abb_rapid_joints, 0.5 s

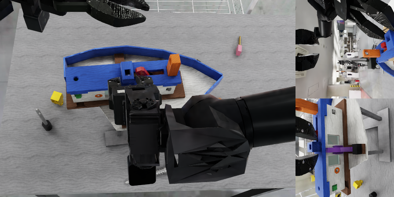R joints -93 -36 106 -130 56 10 83, 461 -24 265, 70 6 -71, -8 100 0, 33. L joints -90 34 -96 -70 -93 4 69, 499 -41 443, -28 -95 -12, 96 -29 0, 18. Camera 153 3 867, 40 -10 -91, -6 -99 8
T_ROB_R: MoveAbsJ [-92.7,-36.2,105.9,-130.0,56.4,10.2,82.6], vmax, fine, tool0;
T_ROB_R: g_MoveTo 33.4;
T_ROB_L: MoveAbsJ [-90.1,33.8,-96.0,-70.4,-92.6,4.4,69.1], vmax, fine, tool0;
T_ROB_L: g_MoveTo 17.9;

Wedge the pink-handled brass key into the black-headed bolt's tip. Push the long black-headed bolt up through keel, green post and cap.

T_ROB_R: MoveAbsJ [-94.1,-37.2,104.3,-134.6,54.7,11.1,86.3], vmax, fine, tool0;
T_ROB_R: g_MoveTo 34.2;
